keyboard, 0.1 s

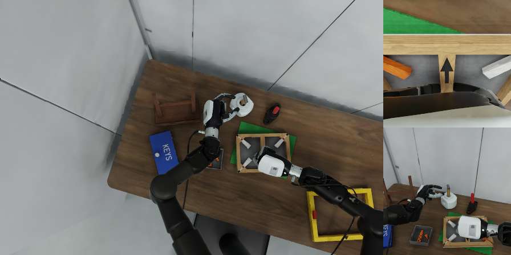R 297 1184 74, 0 91 41, -100 1 -2, 17, tips -54 133 169, -50 169 165, -38 120 98, -57 127 97, -78 130 93. L 171 1101 264, 95 3 31, -31 -7 95, 34, tips 62 124 172, 58 180 164, 42 123 105, 60 125 99, 80 126 100. Camera 1218, 0 99 15, 100 0 0

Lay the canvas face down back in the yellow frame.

R> d8 r7 s7 x17 L> z6
